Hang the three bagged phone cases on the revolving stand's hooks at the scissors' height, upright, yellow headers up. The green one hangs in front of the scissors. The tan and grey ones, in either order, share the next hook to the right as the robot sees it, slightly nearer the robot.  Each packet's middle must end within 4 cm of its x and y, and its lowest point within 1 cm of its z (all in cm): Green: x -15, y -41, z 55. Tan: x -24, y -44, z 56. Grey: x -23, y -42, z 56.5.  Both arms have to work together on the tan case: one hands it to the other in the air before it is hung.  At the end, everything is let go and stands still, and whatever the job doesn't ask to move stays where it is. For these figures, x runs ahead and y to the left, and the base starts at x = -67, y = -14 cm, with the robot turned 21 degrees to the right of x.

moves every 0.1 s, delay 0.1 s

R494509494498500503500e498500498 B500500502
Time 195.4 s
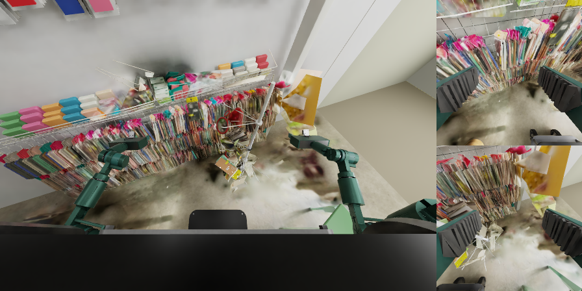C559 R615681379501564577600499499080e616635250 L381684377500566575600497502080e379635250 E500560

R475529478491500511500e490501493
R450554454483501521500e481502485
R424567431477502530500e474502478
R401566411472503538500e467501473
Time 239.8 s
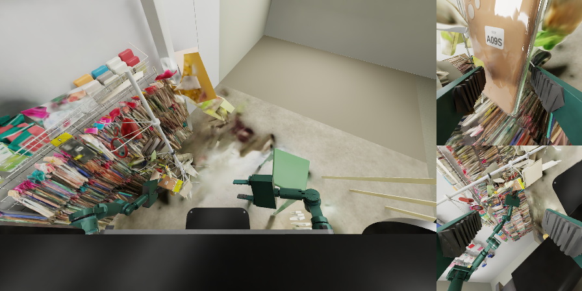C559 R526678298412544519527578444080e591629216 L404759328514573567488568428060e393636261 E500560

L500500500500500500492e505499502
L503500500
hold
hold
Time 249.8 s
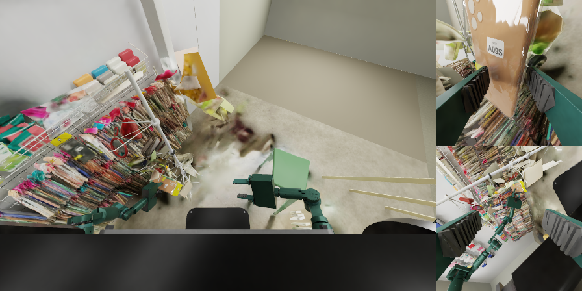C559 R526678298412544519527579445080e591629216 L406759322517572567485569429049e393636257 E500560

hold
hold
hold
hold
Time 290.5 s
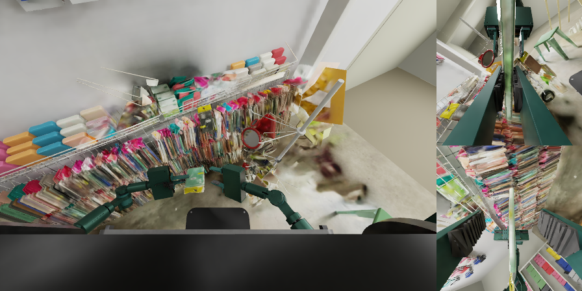C559 R490675312422545544509577437065e587633221 L464675309598504519509577436011e376637236 E500560

R479483497500500500475 L520484503
R481484497499501500481e491499503 L521484503
R489491498499501500460e502503506 L511493501
R497498500501499500461 L502499500
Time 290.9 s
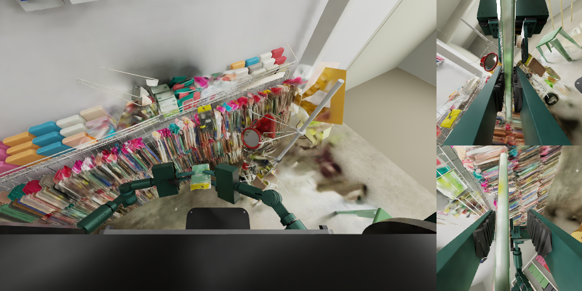C559 R482669310423546543509575435035e582631220 L472668310598504520510577436011e378637235 E500560

R500500500501499500470
R500500500500500500482
R500500500500500500490
R500500500500500500490
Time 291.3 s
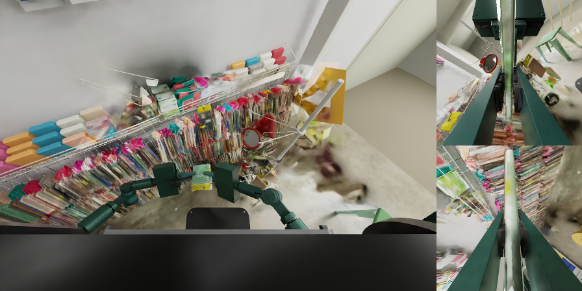C559 R482669311423546544509576436011e583632221 L472668310598504519509577437011e378637235 E500560

R500500500500500500490
L500500500500500500534
L500500501500500500534
L500501500501500501526
L500501500500500501515
hold
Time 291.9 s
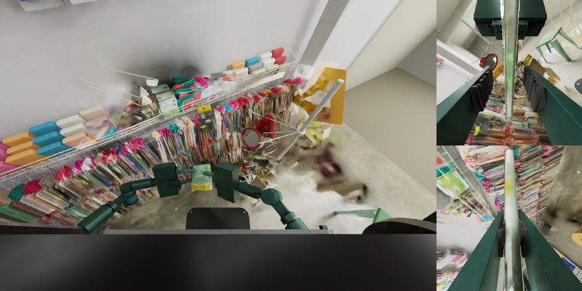C559 R482669311423546544509576436011e583632221 L472668310598504520510576436042e378637235 E500560

hold
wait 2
R508495501 L492494499500500500508
R516488502 L485487498500500500508
R518487503 L482487497500500500511
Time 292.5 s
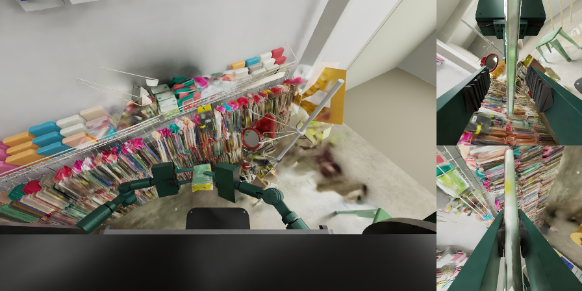C559 R484667311422546544509577436011e584632221 L470666310598505520509576436050e376636234 E500560

R518487502e520506505 L481487497500500500508
R511493501e517506506 L489493498
R504500500 L498499499
hold
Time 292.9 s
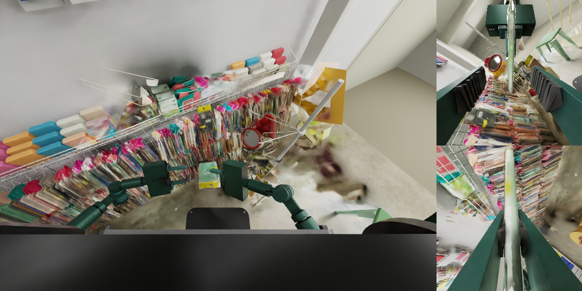C559 R491663312423546544509576436011e589633221 L464662309598505520509577437059e371635231 E500560

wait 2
R498502500501499499490e500501501
R495507498505496495490e499501504
R491514496510492490490e499502508
R486520494514488486490e499503513
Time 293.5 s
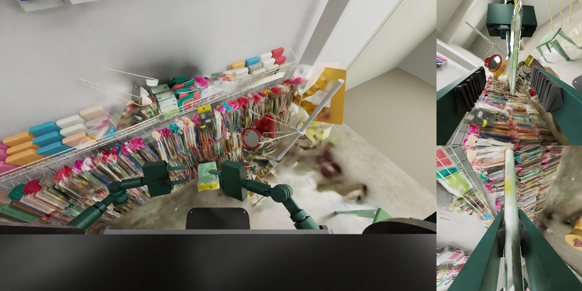C559 R489665311423548543517579441011e589634223 L464662309598505520509577436059e371635231 E500560

R484524492519484482490e498504517
R484528492523479479490e498504520
R484531493527476476490e497504523
R486533494531474474490e497503525
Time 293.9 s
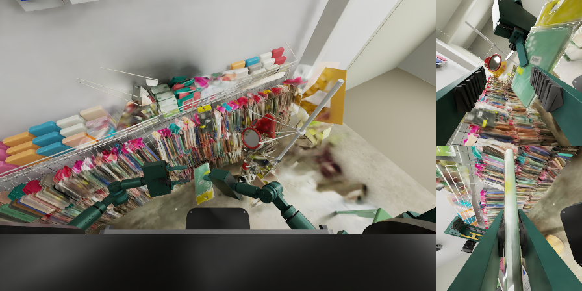C559 R482676308427557538552582476011e588635230 L464662309598505520509577436059e371635231 E500560

R489533497534471472490e497503526
R492532501536469470490e496502529
R495530506538467469490e496501530
R498527510539466470490e497500529
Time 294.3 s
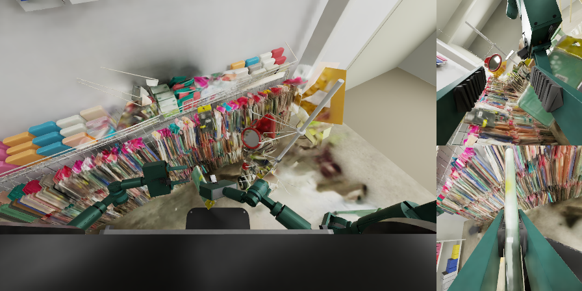C559 R478690306437567540577546544011e587636241 L464662309598505520509577436059e371635231 E500560

R501525514539466470490e498499529
R503520518539467470490e497498529
R504516521536469471490e497497526
R504511523534470473490e497496525
